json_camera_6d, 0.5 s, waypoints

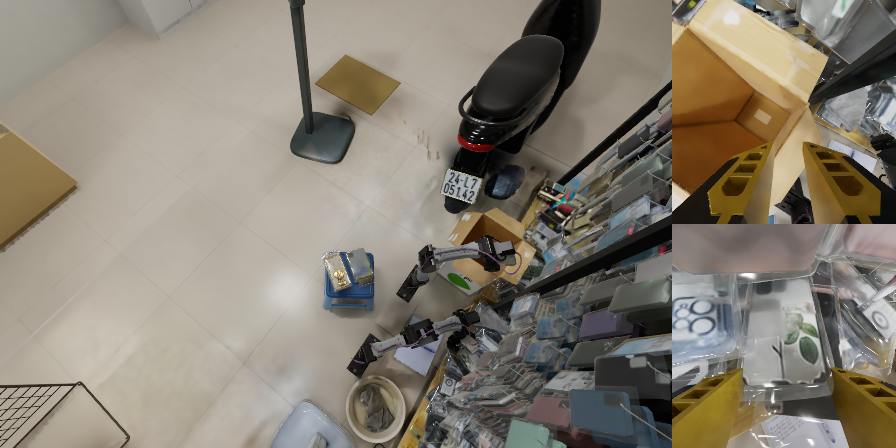R 625 614 1630, 31 88 36, -84 43 -34, 80. L 737 191 1558, 48 41 78, -9 90 -42, 28. Camera 1801, 0 -42 -91
{"right": {"position": [0.625, 0.614, 1.630], "rotation": [0.450, 0.194, -0.872, -0.837, 0.432, -0.336], "gripper": 0.080}, "left": {"position": [0.737, 0.191, 1.558], "rotation": [0.873, -0.136, -0.468, -0.086, 0.902, -0.423], "gripper": 0.028}}

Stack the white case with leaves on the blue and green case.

{"right": {"position": [0.614, 0.605, 1.620], "rotation": [0.456, 0.202, -0.867, -0.835, 0.436, -0.337], "gripper": 0.070}, "left": {"position": [0.738, 0.190, 1.557], "rotation": [0.873, -0.134, -0.469, -0.090, 0.901, -0.424], "gripper": 0.028}}
